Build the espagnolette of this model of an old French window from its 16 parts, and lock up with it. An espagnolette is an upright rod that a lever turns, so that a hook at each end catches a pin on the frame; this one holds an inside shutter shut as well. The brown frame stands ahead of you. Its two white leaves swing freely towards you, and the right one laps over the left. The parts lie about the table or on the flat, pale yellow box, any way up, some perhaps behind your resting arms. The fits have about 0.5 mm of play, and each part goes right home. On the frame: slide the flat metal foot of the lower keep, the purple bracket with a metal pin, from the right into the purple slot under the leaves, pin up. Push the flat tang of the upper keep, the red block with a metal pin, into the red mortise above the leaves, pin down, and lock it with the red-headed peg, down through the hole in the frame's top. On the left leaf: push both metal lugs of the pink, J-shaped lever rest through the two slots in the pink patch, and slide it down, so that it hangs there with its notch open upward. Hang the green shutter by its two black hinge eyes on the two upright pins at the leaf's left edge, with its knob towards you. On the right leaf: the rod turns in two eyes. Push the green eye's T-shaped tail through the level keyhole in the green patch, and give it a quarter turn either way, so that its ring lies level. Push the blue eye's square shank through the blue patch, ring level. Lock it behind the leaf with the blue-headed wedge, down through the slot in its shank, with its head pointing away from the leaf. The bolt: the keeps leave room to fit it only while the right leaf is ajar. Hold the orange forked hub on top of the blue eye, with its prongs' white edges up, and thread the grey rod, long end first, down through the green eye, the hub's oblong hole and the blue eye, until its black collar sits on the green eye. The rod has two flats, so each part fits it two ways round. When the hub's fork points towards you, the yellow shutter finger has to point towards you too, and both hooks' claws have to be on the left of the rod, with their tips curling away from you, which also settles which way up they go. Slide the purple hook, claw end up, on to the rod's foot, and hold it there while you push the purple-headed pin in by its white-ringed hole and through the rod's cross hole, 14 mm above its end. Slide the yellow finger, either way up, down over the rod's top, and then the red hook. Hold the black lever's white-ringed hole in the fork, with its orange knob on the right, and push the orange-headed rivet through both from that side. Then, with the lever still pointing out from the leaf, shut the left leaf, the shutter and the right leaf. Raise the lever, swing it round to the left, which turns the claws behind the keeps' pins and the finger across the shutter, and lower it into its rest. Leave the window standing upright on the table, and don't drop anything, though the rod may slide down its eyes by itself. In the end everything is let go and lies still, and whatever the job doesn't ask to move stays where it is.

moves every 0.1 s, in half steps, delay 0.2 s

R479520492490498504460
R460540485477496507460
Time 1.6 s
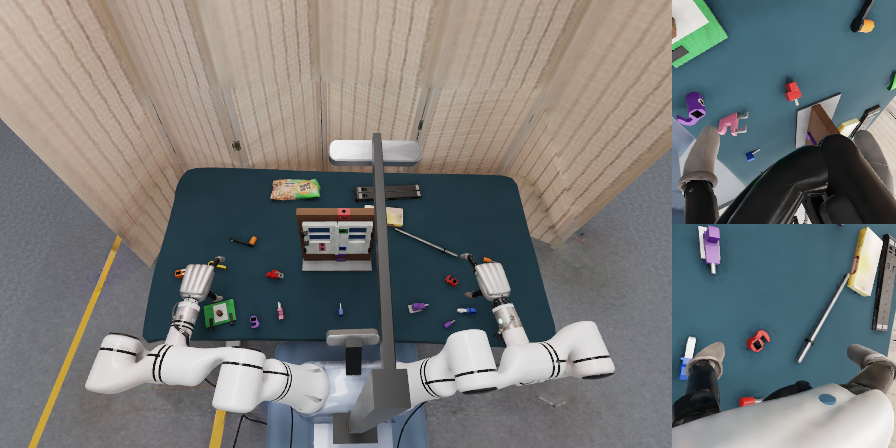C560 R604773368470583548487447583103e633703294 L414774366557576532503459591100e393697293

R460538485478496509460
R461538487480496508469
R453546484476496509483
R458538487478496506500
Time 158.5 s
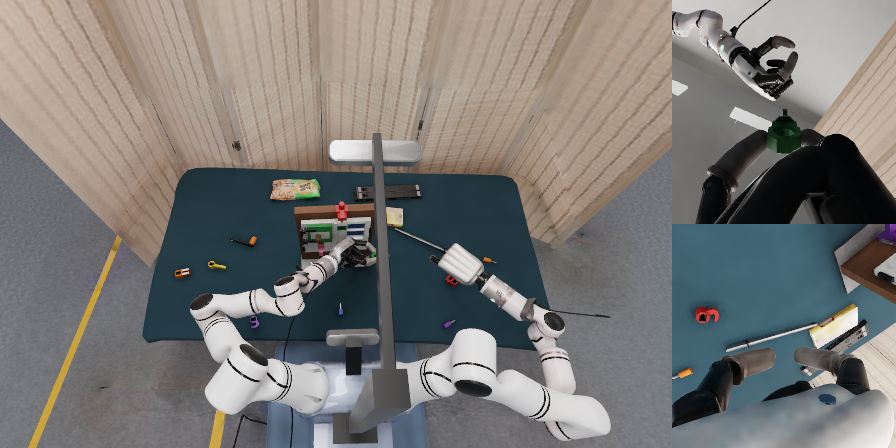C560 R583758371485586549421460546016e623722265 L532751375598481501508546589024e424732326

R536516522488532519500 L483504510475474487490
R536516522486530521500 L485504508475476487490
R536516522486530521500 L485506508475474487490
R539516522488530519500e482524492 L484504509475474487490
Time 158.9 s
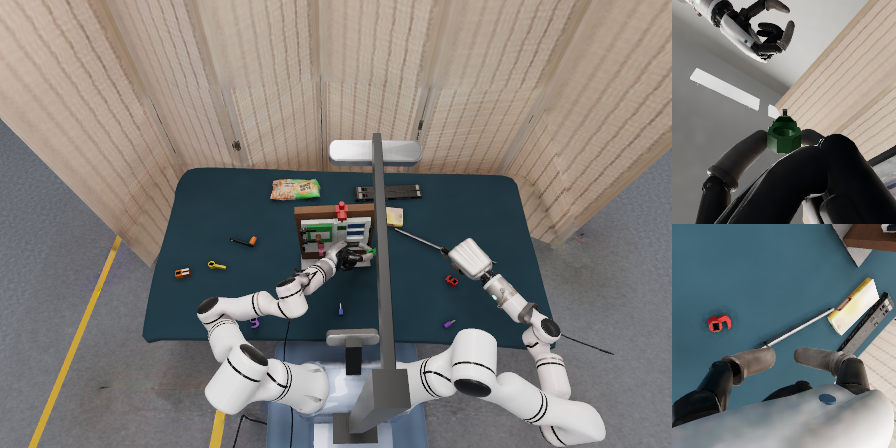C560 R590760376484588544440456566017e621724262 L528752378594474524497561579024e428736325

R537516520489532521500e480526493 L486504505476474489490e515500511
R541516522492532518500 L484504506478474488490e513494515
R540518520490530522500 L486506505479476489490
R540518520490530522500 L484506506478474488490
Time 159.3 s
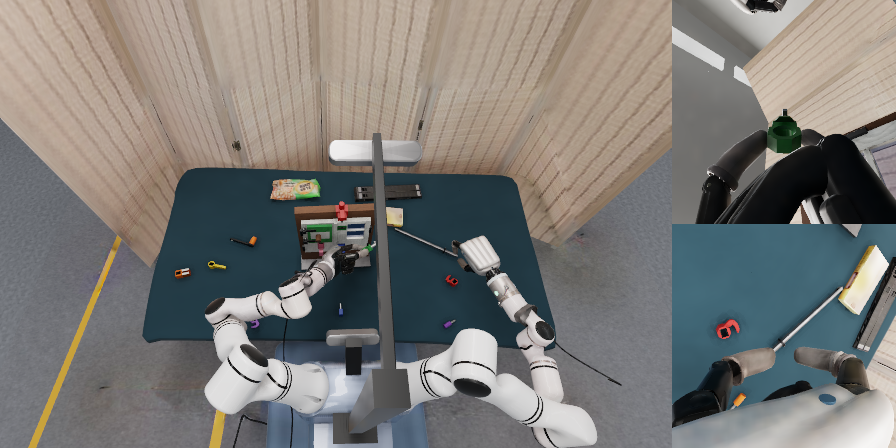C560 R598763380480589541463455581017e619728261 L525752380583471547489575566024e432738325

R540520520492532521500 L487504504477474486490
R537518520493530522500 L486504502478472488490e519488521
R536520519493530522500 L486504502478472488490e516480526
R539522519496530522500 L484504501481476491490
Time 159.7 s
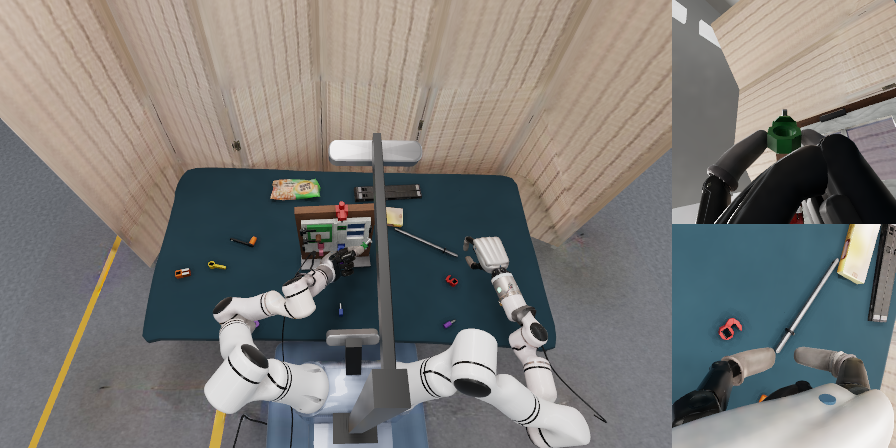C560 R607767384475588540489456589017e617731262 L521753382568472567486586550024e437739327

R539522519497530524500 L483504502481474488490
R525512513499518514500 L484504501481472488490
R507502505500506503500 L484504501481472488490e519480524
L484504501481472488490e513472529
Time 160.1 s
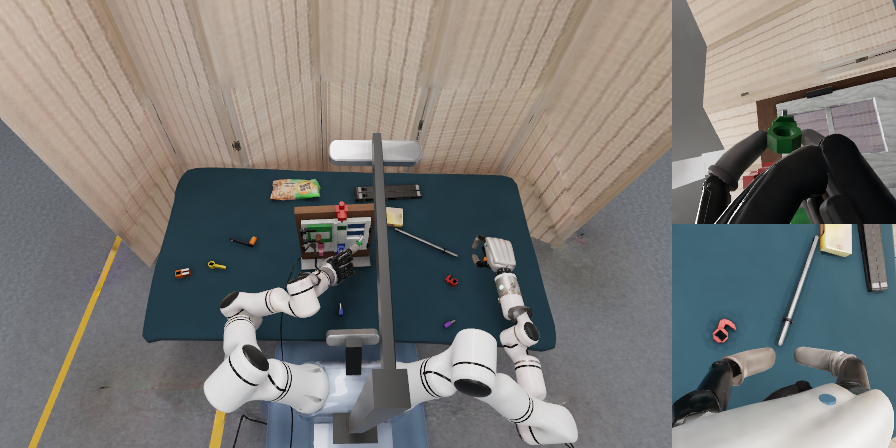C560 R614771387470585543514459590017e614735263 L517753383550477583486593534024e441738330

L483504502483474491490
L484504503482470489490
L484504503482470489490e520482519
L486502502485474489490e510474523
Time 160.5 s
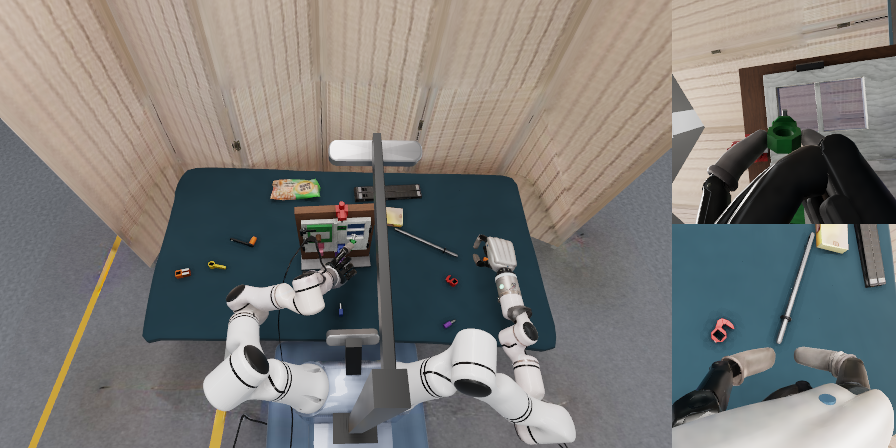C560 R615771388470585544515459590017e613736263 L513753384525486596491598516024e445735334

L487500506489478494490
L491502505493486495490
L494502503493488495490e495478515
L488504505492484494490e492470518
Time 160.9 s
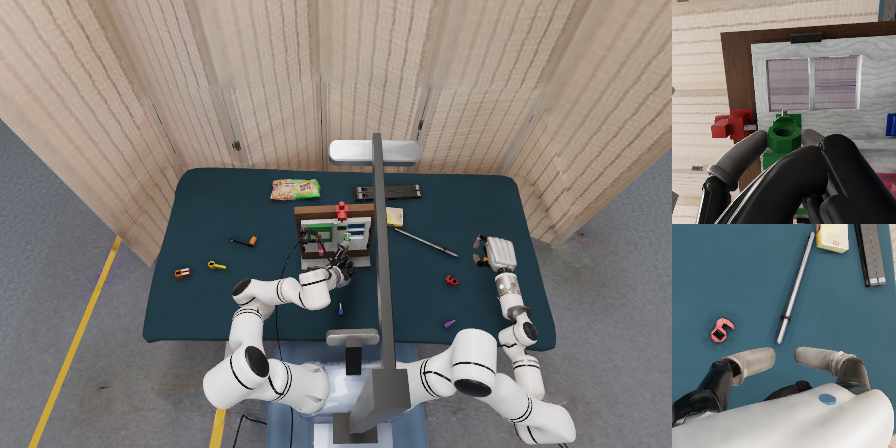C560 R615771388470585544515459590017e613736263 L511754385509493599496600507024e449732337

L494500505494490497490
L494502505494490497490
L491502508493488495490e497480511
L494502503496492498490e494480511
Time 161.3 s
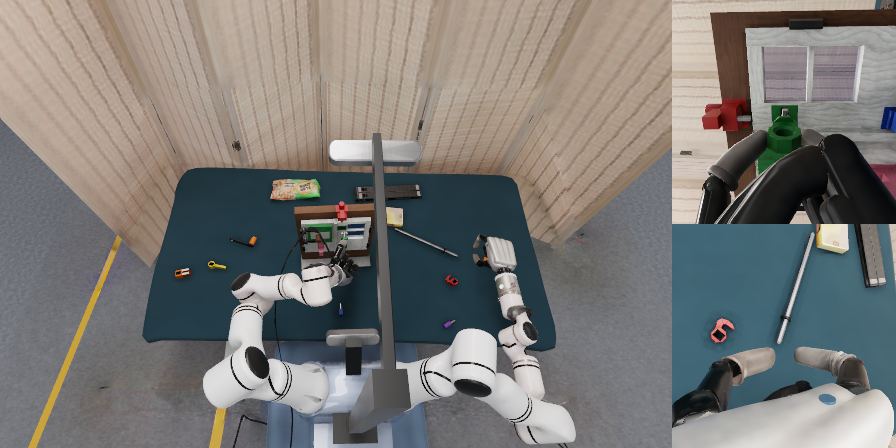C560 R615771388470585544515459590017e613736263 L509754386498498600499600502024e448729339

hold
hold
hold
hold
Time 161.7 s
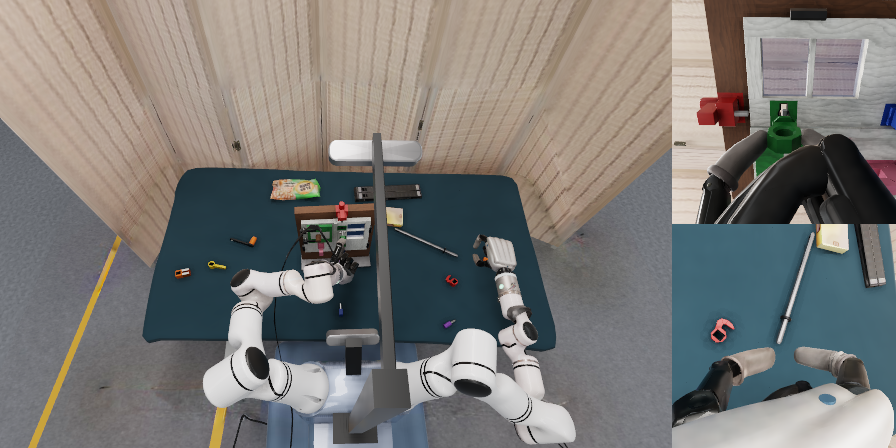C560 R615771388470585544515459590017e613736263 L508754387494500600501600500024e448726340

L498500504
L498500510501500499490
L498498510
L497500508e487486506
L497500506e490486507
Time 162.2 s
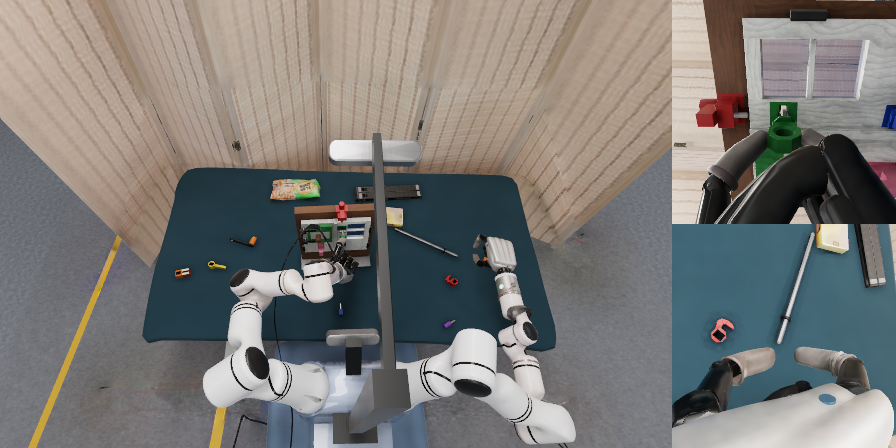C560 R615771388470585544515459590017e613736263 L508754387494499600501600501024e448726340

hold
hold
hold
L504500502
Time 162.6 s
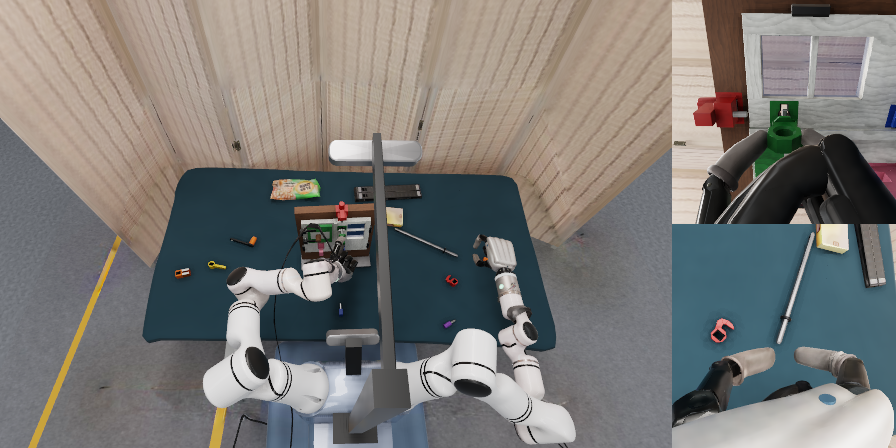C560 R615771388470585544515459590017e613736263 L508754388494499600501600501024e446725341

L503500503
L503500503
L501500504
L501500504
L501498504
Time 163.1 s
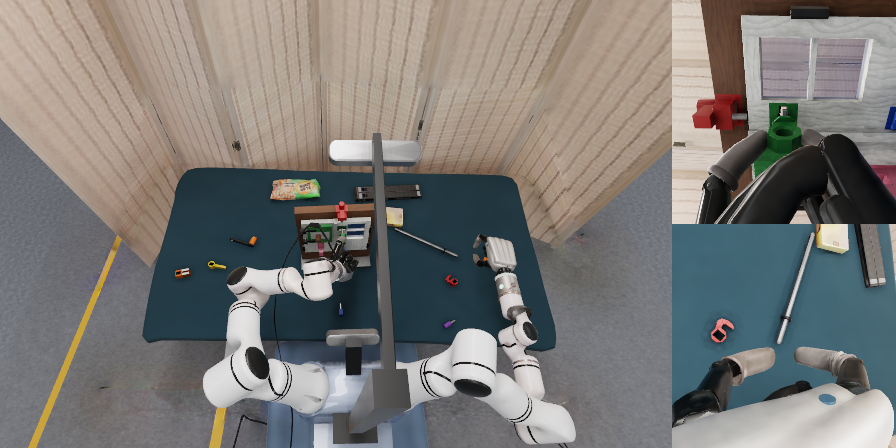C560 R615771388470585544515459590017e613736263 L508754389494499600501600501024e446724341

L500498506
L500498506
L500500506
L500500506
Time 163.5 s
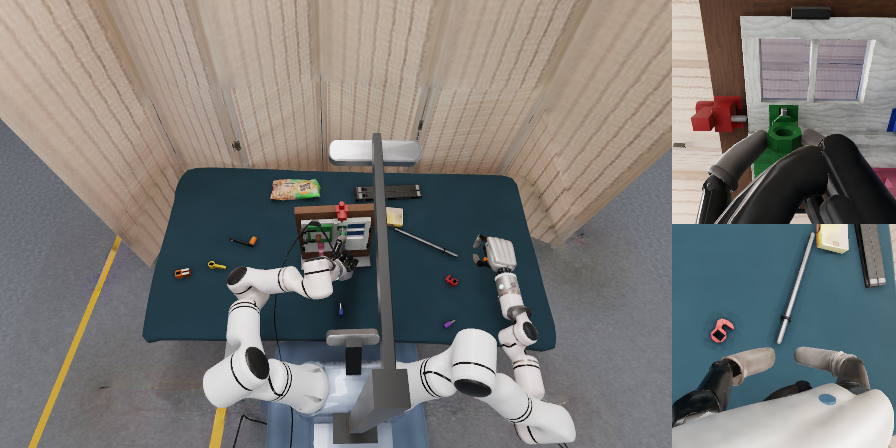C560 R615771388470585544515459590017e613736263 L508754390494499600501600501024e446724341

L500500500
L500500500
hold
hold
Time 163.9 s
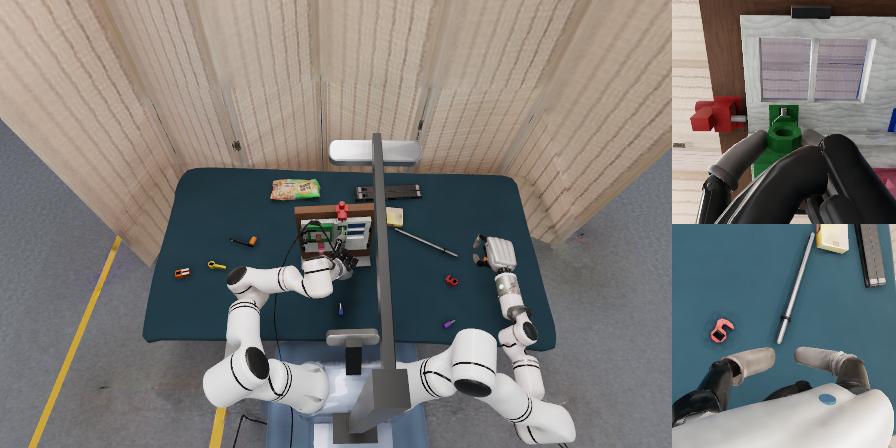C560 R615771388470585544515459590017e613736263 L508754390494499600501600501024e447724341

hold
L497500500
L494500500497500500490
L497498500498498507490
L499498501502496514490
L501498501503500503490
L501500501500504492490
L499500501499500484490
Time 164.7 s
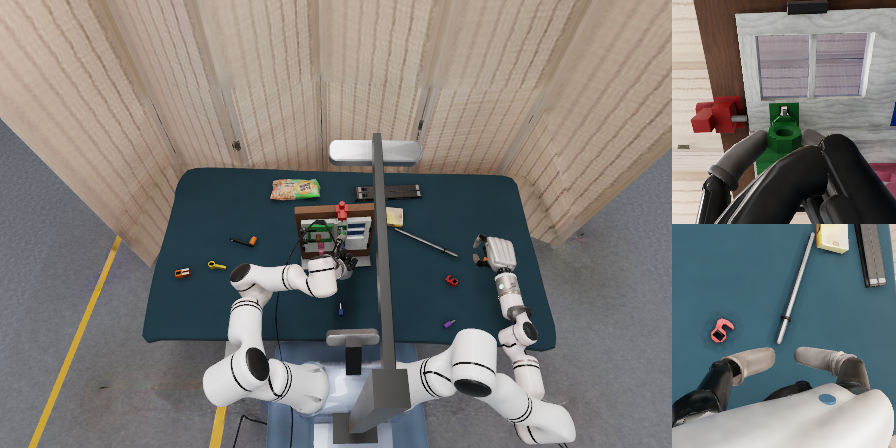C560 R615771388470585544515459590017e613736263 L508754390493499600497600501024e448723342

L499500501498496483490
L499502501502498496490
L499504501504500510490
L497502500499502517490
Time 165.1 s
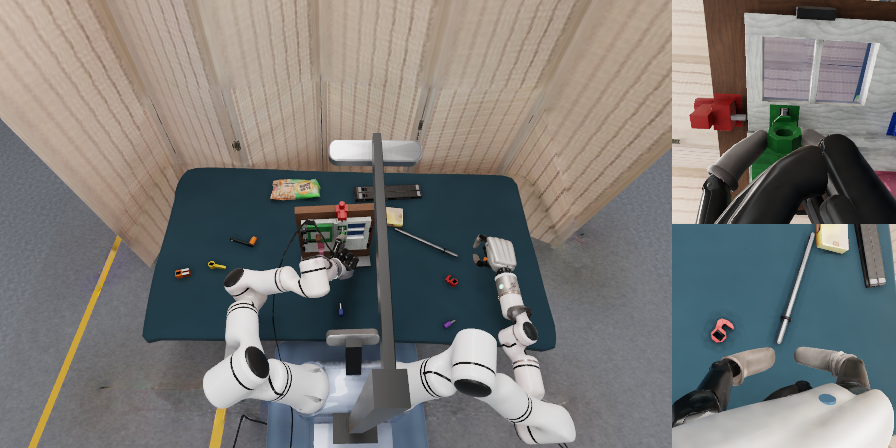C560 R615771388470585544515459590017e613736263 L508754390493499600505600501024e445725340

L500500500500500500490
L500500500500500500490
hold
hold
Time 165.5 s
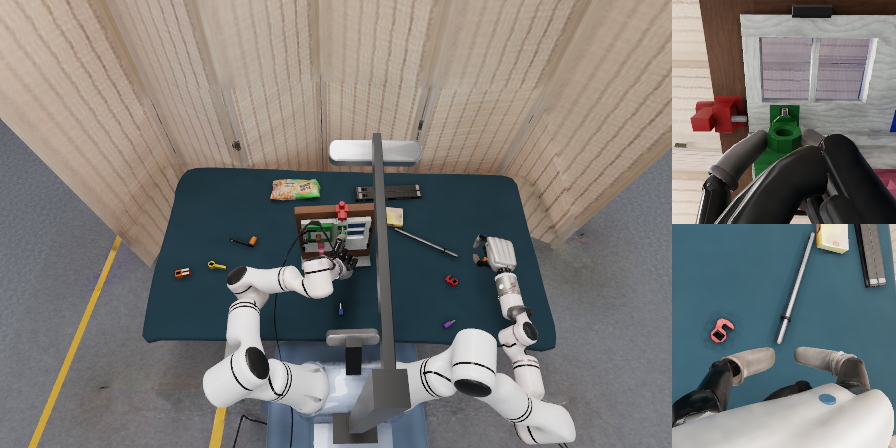C560 R615771388470585544515459590017e613736263 L508754390494498600501600502024e446724341

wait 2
L497500500
hold
L497498500500500497490
L499498501500500494490
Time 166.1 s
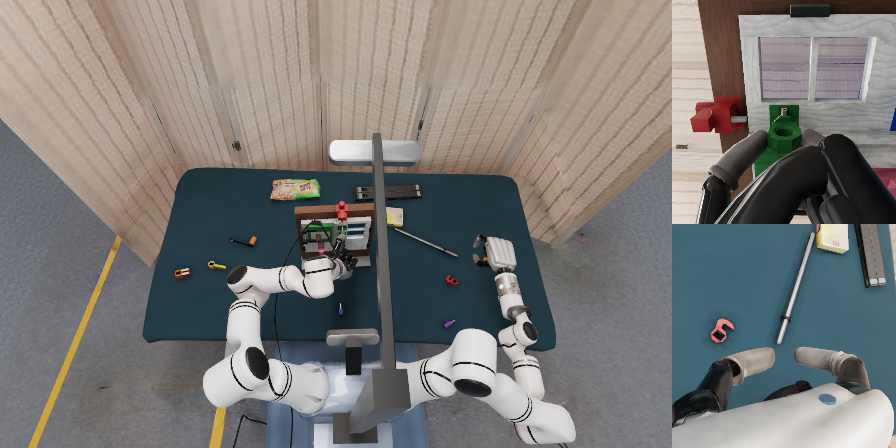C560 R615771388470585544515459590017e613736263 L508754390494498600500600502024e446724341

L501498501500500492490
L500500500500500492490
L500500500500498492490
L500500500500498492490
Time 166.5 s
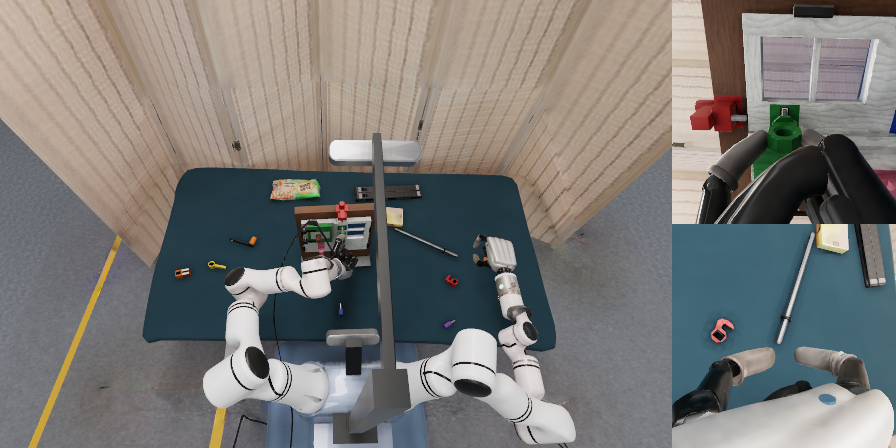C560 R615771388470585544515459590017e613736263 L508754390495499600503600502024e445725341

L499500501500500497490
L499500501500500503490
L499500501500500506490
L499500501500498508490
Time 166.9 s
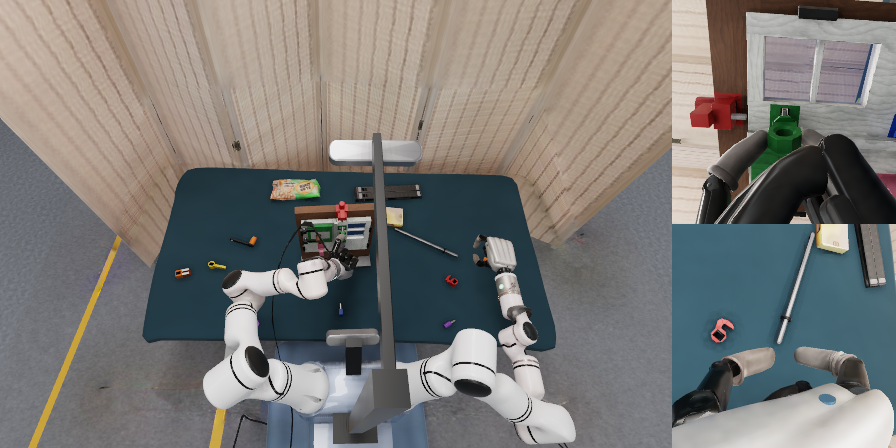C560 R615771388470585544515459590017e613736263 L508754390495499600506600502024e444726340

L499500501500498508490
L499498501500500508490
L500498500500500508490
L500498500501500507490
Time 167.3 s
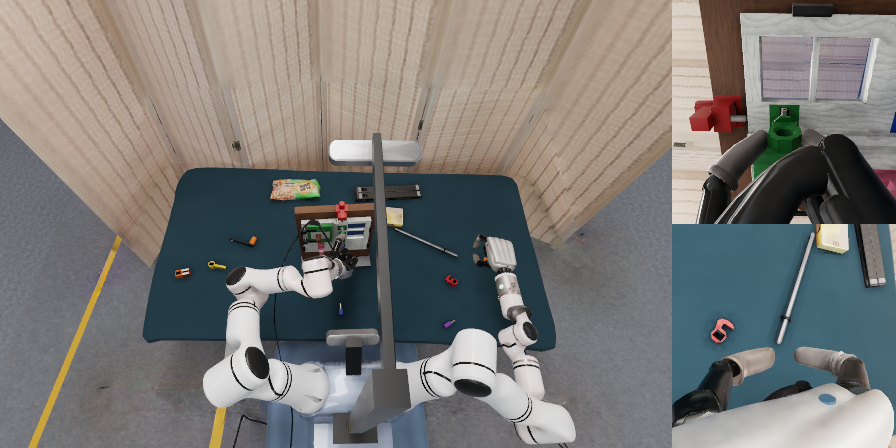C560 R614771388470585544515459590017e613736263 L508754391494499600501600501024e446724341

L500500500500500506490
L500500500500500506490
L499500501500500508490
L499500501500500508490e507478510
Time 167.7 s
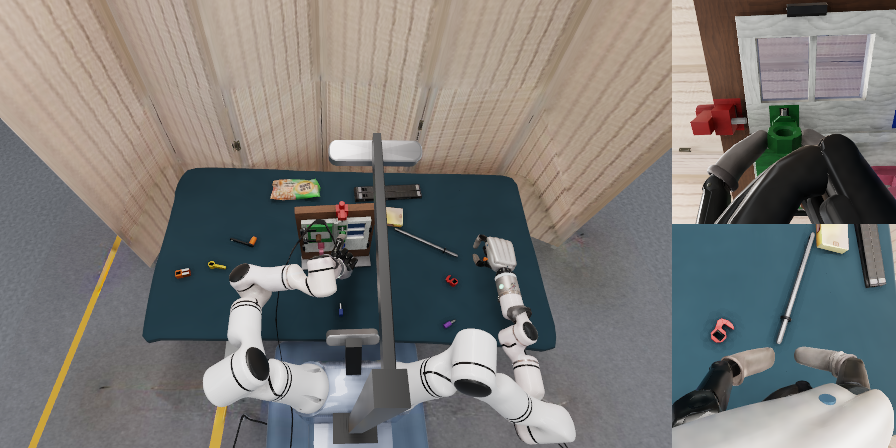C560 R614771388470585544515459590017e613736263 L508754390494499600496600501024e448722342

L499500501501500501490e494486505
L499500501500500494490
L499500501501500489490
L499498501501500489490
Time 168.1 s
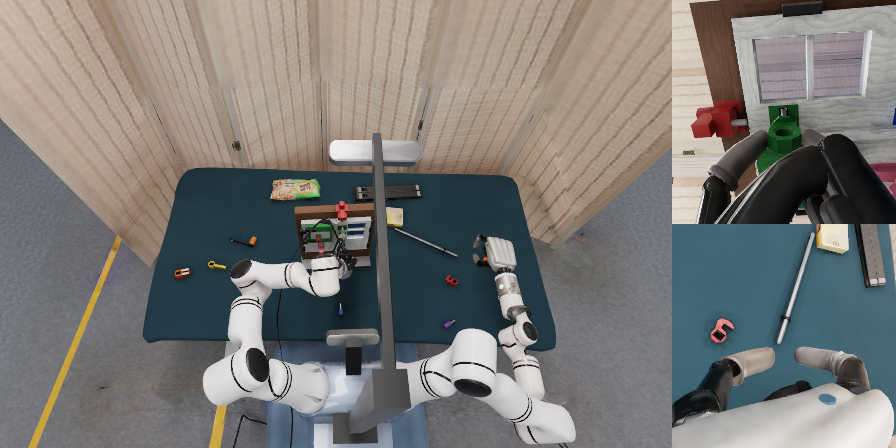C560 R614771388470585544515459590017e613736263 L508754391494499600494600501024e448720343

L499498501502500493490
L500500503
L498500504
L498500504
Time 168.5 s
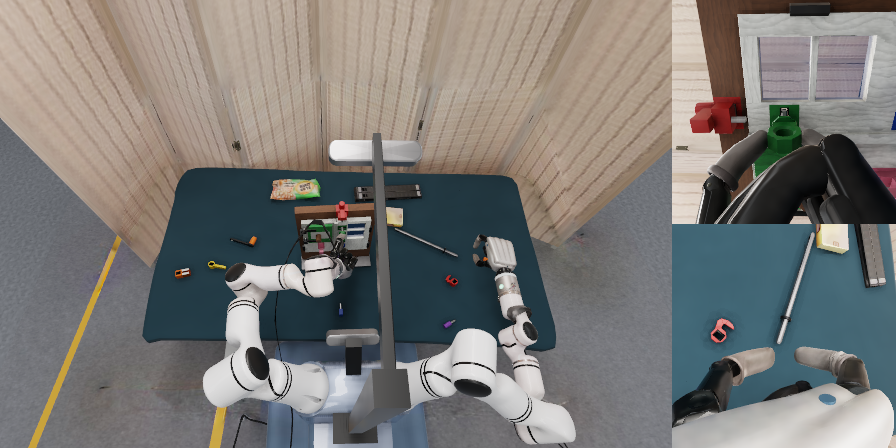C560 R614771388470585544515459590017e613736263 L508754391495498600499600501024e446721342

L498500504
L498498504
hold
hold
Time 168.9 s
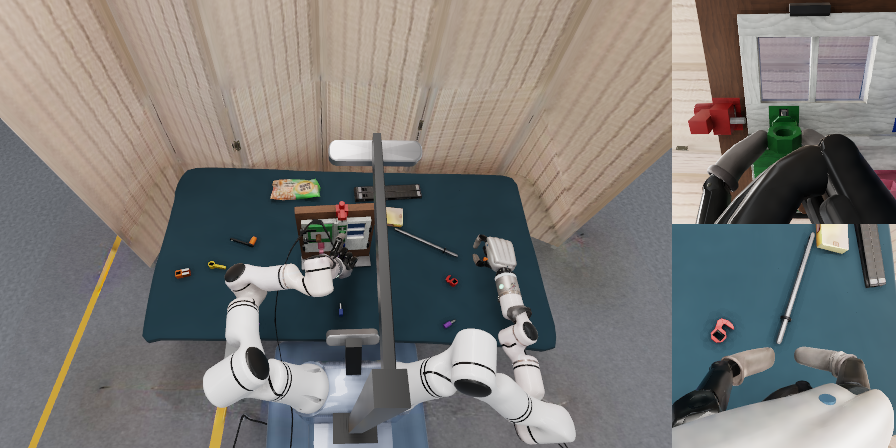C560 R614771388470585544515459590017e613736263 L508754391495498600499600502024e445722342

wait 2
L500500503
L498500504
L498500504500498497490
L500498506499498496490
L500498506
L501500504500500503490
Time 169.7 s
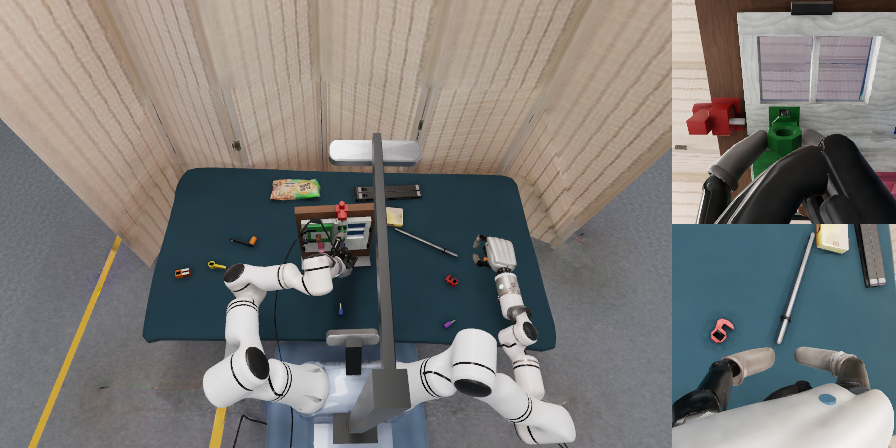C560 R614771388470585544515459590017e613736263 L508754392494499600501600501024e445722342

L500500503
L500500503500500506490
L500500503500500503490
L500500503501500499490
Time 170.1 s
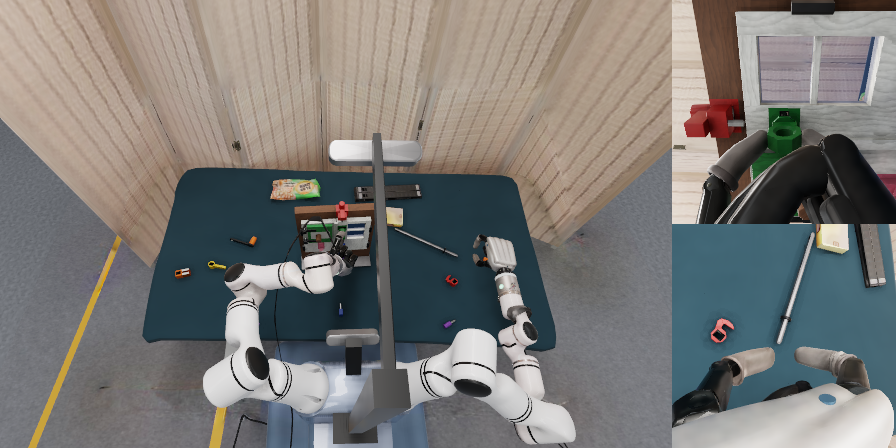C560 R614771388470585544515459590017e613736263 L508754393494499600499600501024e445721342

L498500504502500496490
L498500504502500496490
L500500503500500500490
L500498503
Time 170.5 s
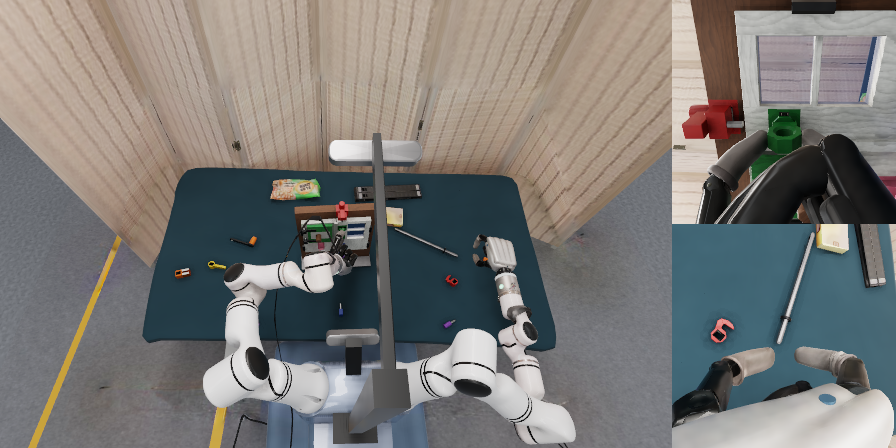C560 R614771388470585544515459590017e613736263 L508754394494499600501600502024e445721342

L500498503
L500500503
L500500503
L498500504
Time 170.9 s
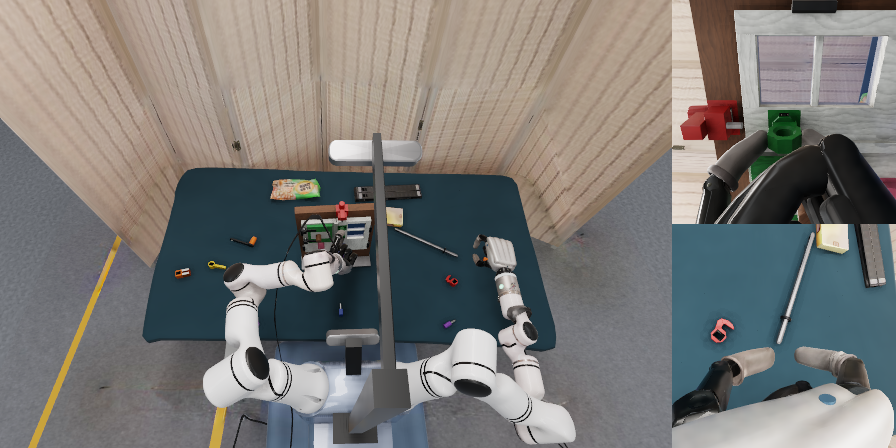C560 R614771388470585544515459590017e613736263 L508754394494499600500600501024e445721342

L498500504
L500500503
L500500503
hold
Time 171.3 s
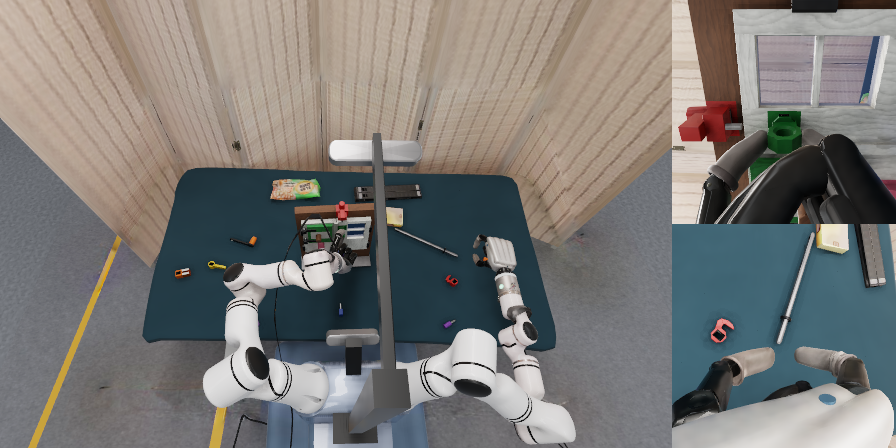C560 R614771388470585544515459590017e613736263 L508754395494499600500600501024e444721342

L500500500
hold
L499500499
hold
L499500499500500494490
L500500500501500489490
L500500500501500483490
L500500500501500480490
L500500500503500473490
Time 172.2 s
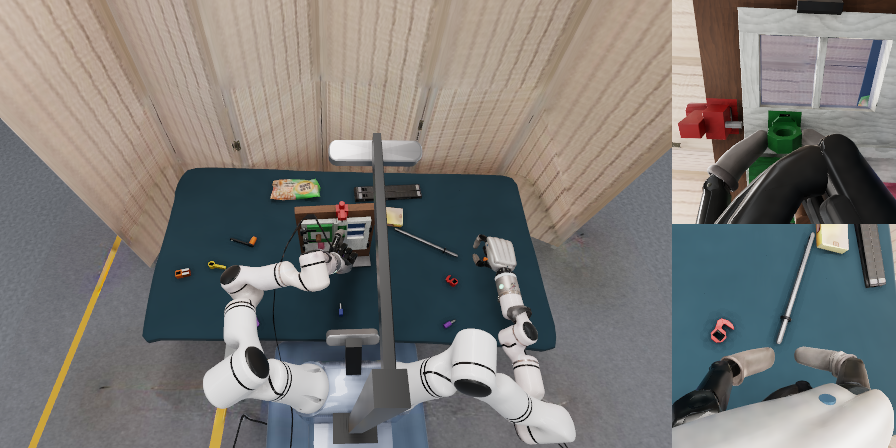C560 R614771388470585544515459590017e613736263 L508754395494499600506600502024e442723340

L500500500502500466490
L500500500502500463490
L500500500502498460490
L497502500502498460490
